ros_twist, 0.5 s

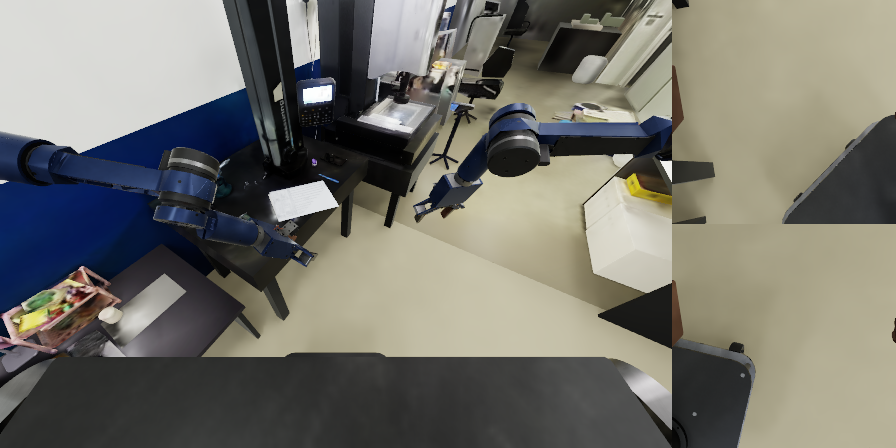R 481 -277 286, 25 5 -97, 22 -98 0, 75. L 380 82 275, 42 -41 -81, -70 -72 0, 75. Base. Camera 22 -2 776, 66 0 -75, 0 -100 0

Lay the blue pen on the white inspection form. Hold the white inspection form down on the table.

right_twist: {linear: {x: 0.001, y: -0.001, z: 0.000}, angular: {x: 0.00, y: 0.00, z: -0.01}}
right_gripper: {position: 0.075}
left_twist: {linear: {x: 0.000, y: 0.000, z: 0.000}, angular: {x: 0.00, y: 0.00, z: 0.00}}
left_gripper: {position: 0.075}
cmd_vel: {linear: {x: 0.019, y: -0.011}, angular: {z: 0.024}}
